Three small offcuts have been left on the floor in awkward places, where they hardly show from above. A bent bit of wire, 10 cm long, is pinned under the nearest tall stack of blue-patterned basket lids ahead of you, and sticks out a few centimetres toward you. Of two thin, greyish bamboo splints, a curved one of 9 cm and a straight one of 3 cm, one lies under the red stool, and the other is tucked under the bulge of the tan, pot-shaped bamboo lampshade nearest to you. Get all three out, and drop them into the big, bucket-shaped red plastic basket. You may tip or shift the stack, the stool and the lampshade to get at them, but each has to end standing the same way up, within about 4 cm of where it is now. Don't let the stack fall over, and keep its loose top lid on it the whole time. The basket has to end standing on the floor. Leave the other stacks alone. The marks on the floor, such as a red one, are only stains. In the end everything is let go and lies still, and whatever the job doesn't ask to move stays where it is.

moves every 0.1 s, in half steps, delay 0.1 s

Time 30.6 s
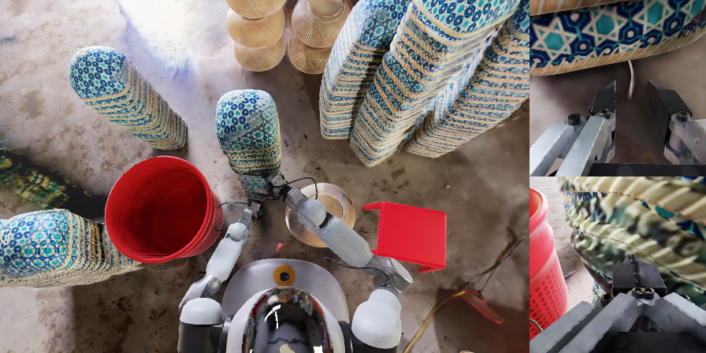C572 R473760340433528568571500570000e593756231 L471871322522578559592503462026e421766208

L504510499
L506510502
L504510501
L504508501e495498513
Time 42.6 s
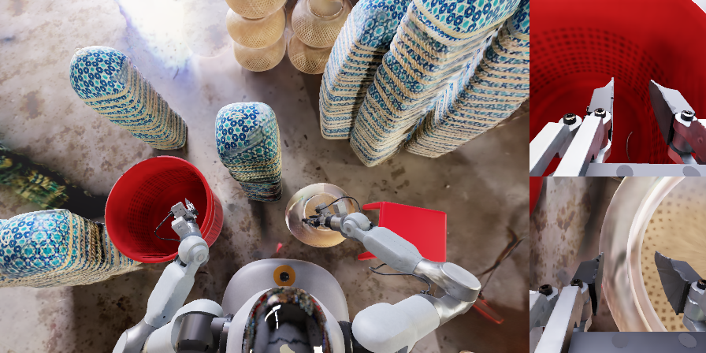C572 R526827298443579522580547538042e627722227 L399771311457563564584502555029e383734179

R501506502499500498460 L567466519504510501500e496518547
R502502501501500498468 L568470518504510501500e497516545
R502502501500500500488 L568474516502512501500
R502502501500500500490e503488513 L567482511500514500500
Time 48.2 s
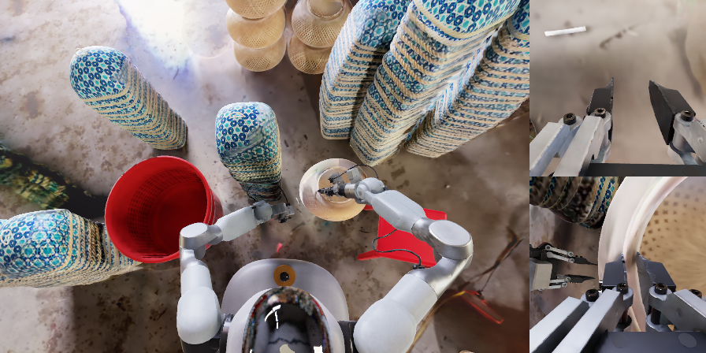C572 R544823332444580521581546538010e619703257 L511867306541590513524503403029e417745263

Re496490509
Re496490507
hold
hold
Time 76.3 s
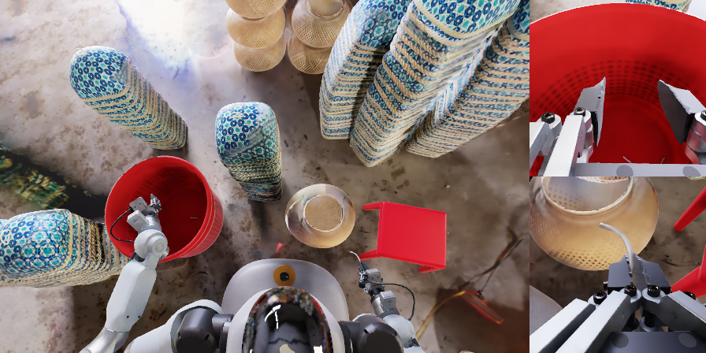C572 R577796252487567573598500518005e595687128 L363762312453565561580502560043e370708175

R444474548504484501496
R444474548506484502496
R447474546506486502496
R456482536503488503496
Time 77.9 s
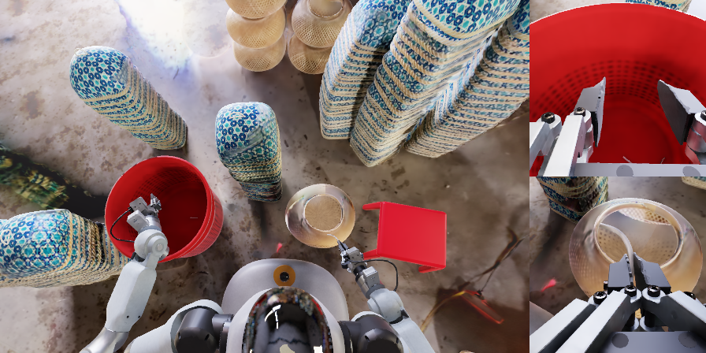C572 R555787269470563572592501539005e609701139 L363762312453565561580502560043e370708175

hold
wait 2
R477490519502492501496
R456482536504486501496
R443474545505484503496
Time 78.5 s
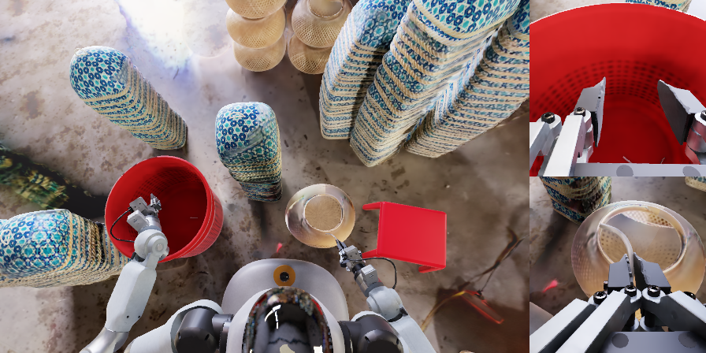C572 R552786271467563571591500542005e610703141 L363762312453565561580502560043e370708175

R442476541505486503496
R440476538506486502496
R439478536505484503496
R440476534505484503496
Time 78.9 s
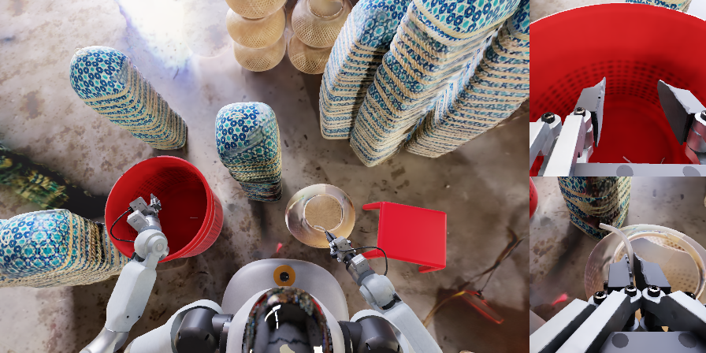C572 R540781279459560569586500551005e616713152 L363762312453565561580502560043e370708175

R441480530503486503496
R435480529503488503496
R433480528505486503496e517544570
R436480525505486503496e517536569
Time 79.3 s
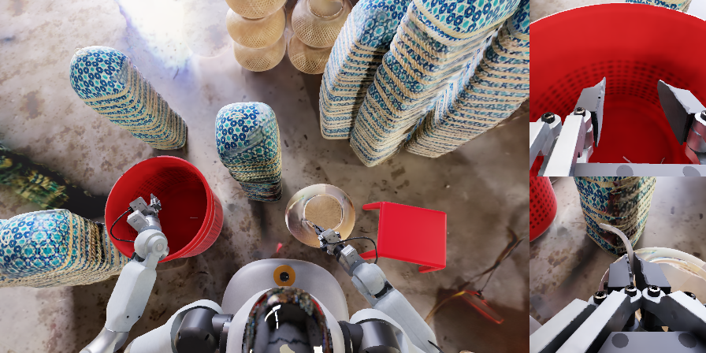C572 R526776286450557566580500561005e619724164 L363762312453565561580502560043e370708175

R439486521503488503496
R433484520503488505496
R435484518503488505496e496544563
R434486516503488503496e496540565
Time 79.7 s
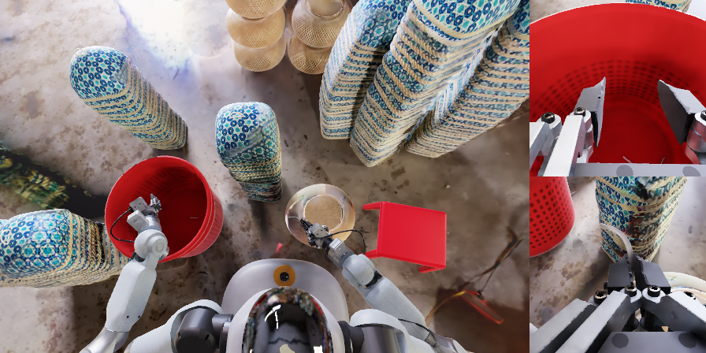C572 R515774289444554562575501566005e618732175 L363762312453565561580502560043e370708175

R431490513503488503496
R429486512503490505496
R430488509503490505496e482538561
R428486508503488505496e486532569
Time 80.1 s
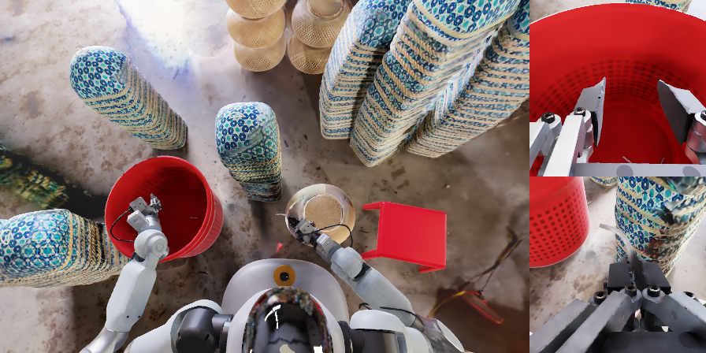C572 R501771291438552559569501572005e615742186 L363762312453565561580502560043e370708175

R430490507503488503496
R430488509503490503496
R426490508501490504496
R428488508503488505496e478522571
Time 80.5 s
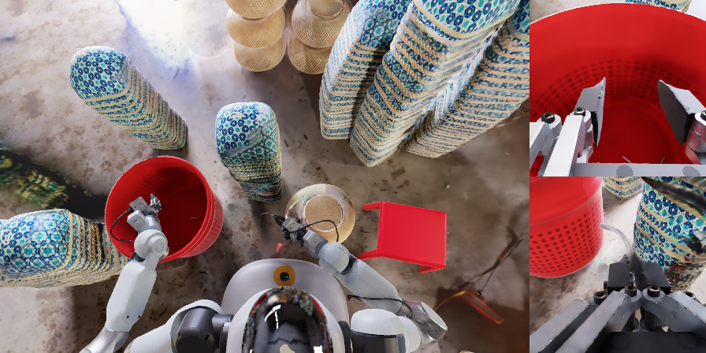C572 R485768293432549555563501578005e609749200 L363762312453565561580502560043e370708175

R430488509503488505496e484512577
R432490509503490503496
R430490507503490503496
R430490507503490503496e470512569
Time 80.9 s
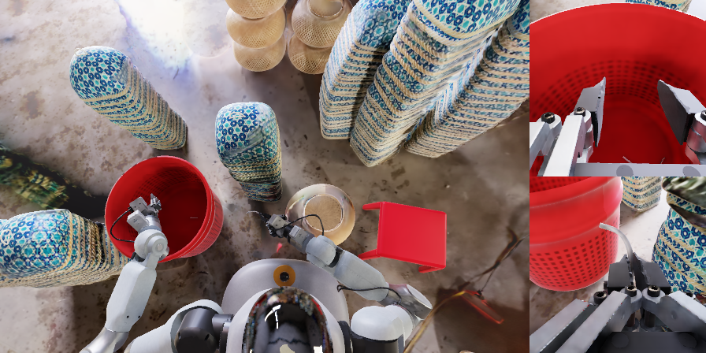C572 R470765294426545550557501582005e603754213 L363762312453565561580502560043e370708175

R428490508503488503496e472506575
R430490509503488503496
R430492509501490504496
R428492508501490504496e464500569
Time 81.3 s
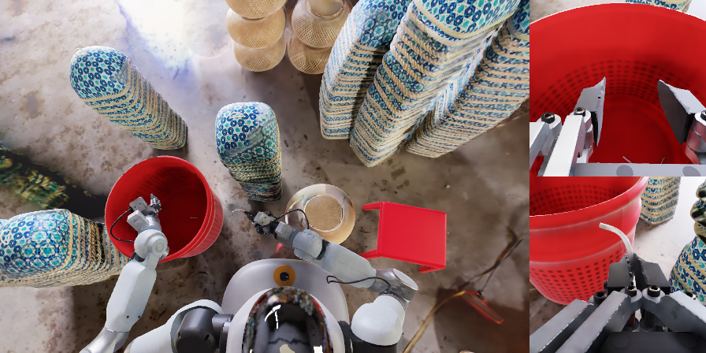C572 R458763295422543546551501586005e596756224 L363762312453565561580502560043e370708175

R430492507503488503496e470490575
R432492509504488501496
R428492508501490502496
R430492507503490505496e463486565
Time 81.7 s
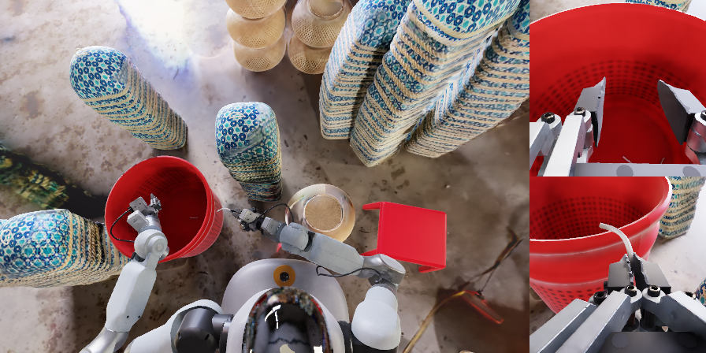C572 R441760297417539540543500590005e587755238 L363762312453565561580502560043e370708175

R430498507503490503496e467478570
R431504511504490501496
R430500507501490502496
R434510508501492502496
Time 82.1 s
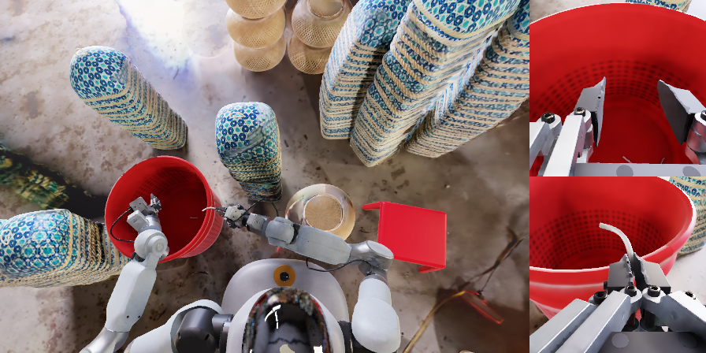C572 R427760298413536534537500593005e578753249 L363762312454565561580502560043e370708175

R430512507501492502496e458474557
R433518503500492500496e462468560
R436520508502492499496
R441524505502494501496
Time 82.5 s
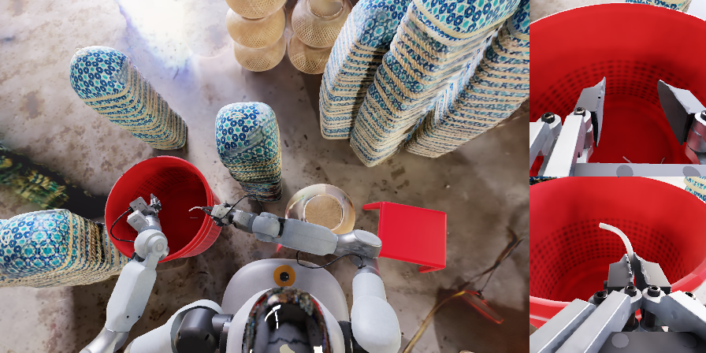C572 R415761298411534530532500595005e571750257 L363762312454565561580502560044e370708175

R449522505502494501496
R460518504e472478530
R478510505e486476529
R483510504500498500496
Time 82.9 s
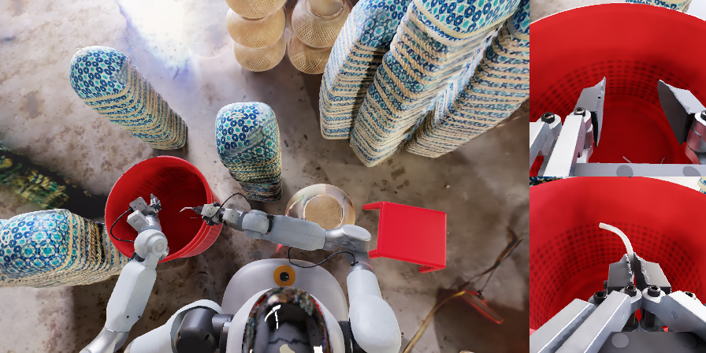C572 R405764299410533527529500596005e563748261 L363762312454565561580502560044e370708175

R479510503
R479510501500498500496
R482506499e489484520
R485506502500498500496e491480520
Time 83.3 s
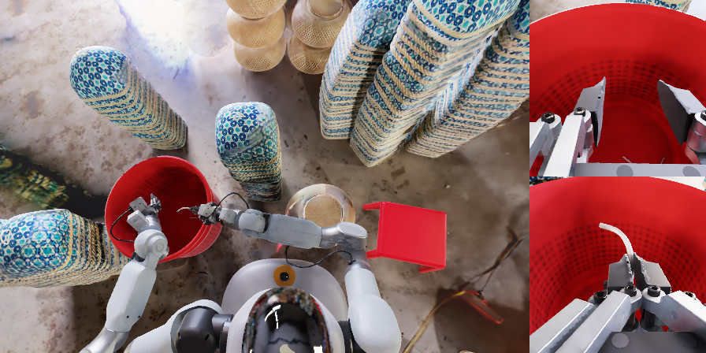C572 R401766299409533526528500596005e560746264 L363762312454565561580502560044e370708175

R487506503
R487508501500498500496
R484506500
R491504502502498501540
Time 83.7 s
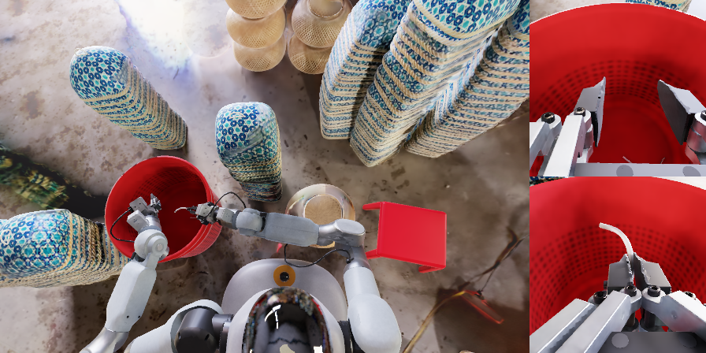C572 R398767299409533525526500596005e558744266 L363762312454565561580502560044e370708175

R496500501502498501540
R499502502501500498532
R499502502501500498513
hold
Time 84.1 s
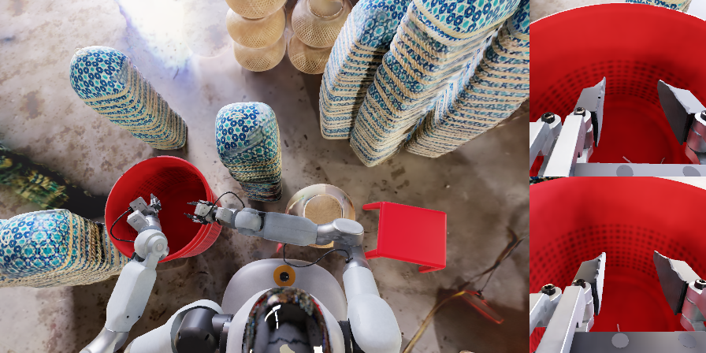C572 R398767299409533525526499597042e557744266 L363762312454565561580502560044e370708175

hold
hold
hold
hold
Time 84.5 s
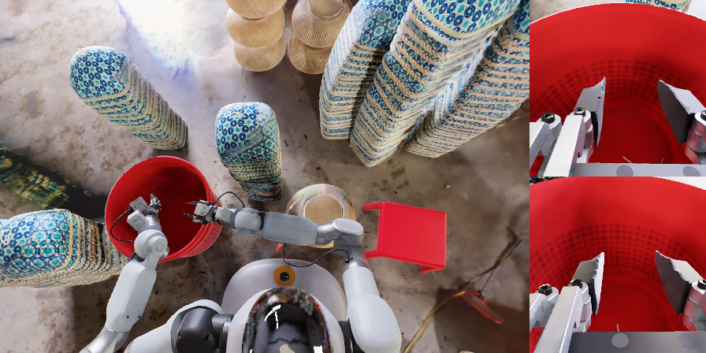C572 R398767299409533525526499597043e557744266 L363762312454565561580502560044e370708175

hold
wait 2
R528488497500502500511
R553476495498506499511
R565468496498506499517
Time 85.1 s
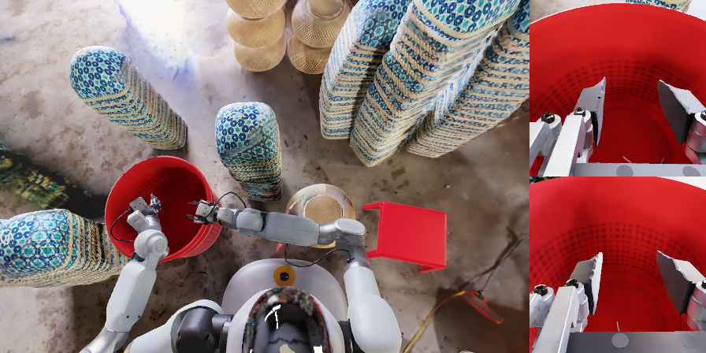C572 R401766299409534526527499596048e560744266 L363762312454565561580502560044e370708175

R563464489500504500512
R564464492500506500517
R563464489500506500512e560478501
R556468490500504500517e556472506
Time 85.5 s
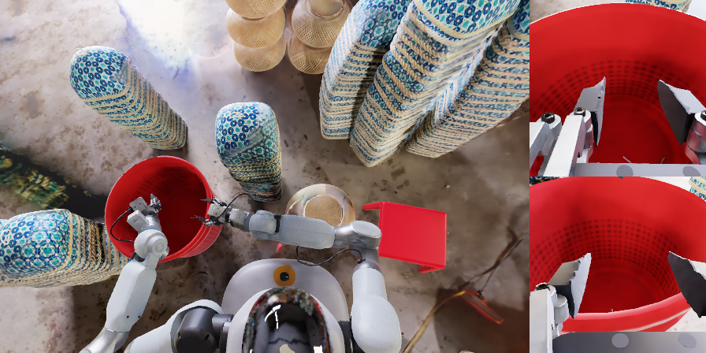C572 R415760298411535529531500595067e572743264 L363762312454565561580502560044e370708175

R548472492502502499512
R539478494501504498508
R521484497
R517488496499502502510e522474512
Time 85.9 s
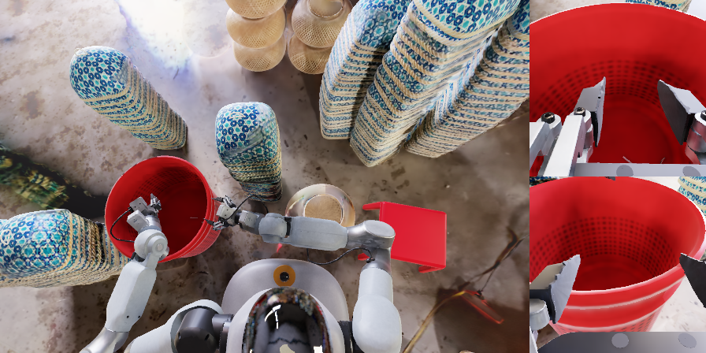C572 R424755297412536532534499594082e581739265 L363762312454565561580502560044e370708175

R521492497500502500510e525468515
R523490500502500499507
R516490496
R515492498
